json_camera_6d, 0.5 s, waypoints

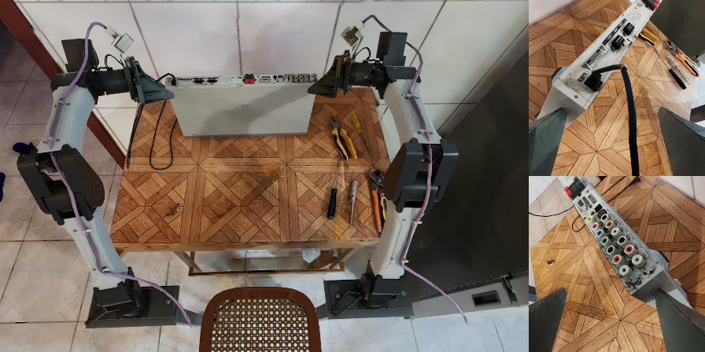R 144 -250 819, -91 -19 36, 41 -45 79, 84. L -267 -232 802, 90 -24 37, 44 42 -79, 87. Camera 856, 1 -47 -88
{"right": {"position": [0.144, -0.250, 0.819], "rotation": [-0.009, -0.873, -0.488, 0.412, -0.448, 0.794], "gripper": 0.084}, "left": {"position": [-0.267, -0.232, 0.802], "rotation": [-0.038, -0.876, -0.481, 0.444, 0.417, -0.793], "gripper": 0.087}}

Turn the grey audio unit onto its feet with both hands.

{"right": {"position": [0.163, -0.245, 0.850], "rotation": [-0.055, -0.781, -0.622, 0.433, -0.580, 0.690], "gripper": 0.083}, "left": {"position": [-0.307, -0.227, 0.833], "rotation": [0.012, -0.791, -0.612, 0.512, 0.530, -0.676], "gripper": 0.087}}
